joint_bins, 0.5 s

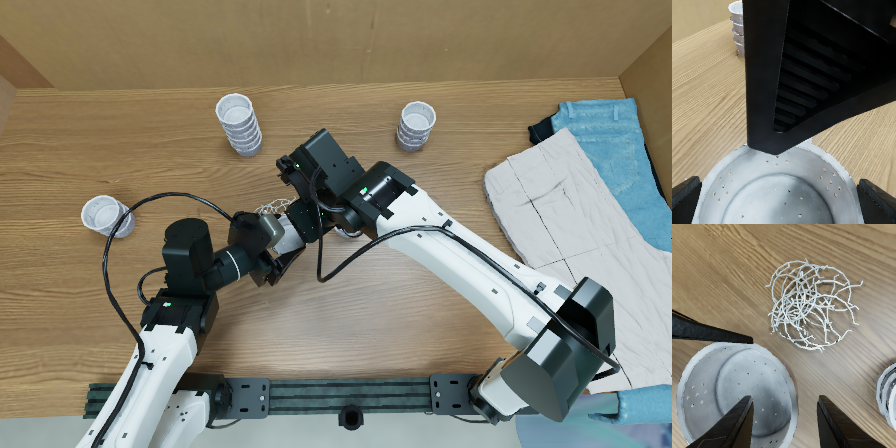R joints 44 104 89 -47 -12 8, 305 81 192, 19 46 -87, 64 -73 -24, 31. L joints -5 62 24 5 44 23, 279 109 171, 55 -74 -39, -80 -60 1, 74. Camera 75 32 801, 33 -2 -94, -2 -100 1

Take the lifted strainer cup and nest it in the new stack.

129 129 122 135 128 128 90 128 128 128 128 128 128 169
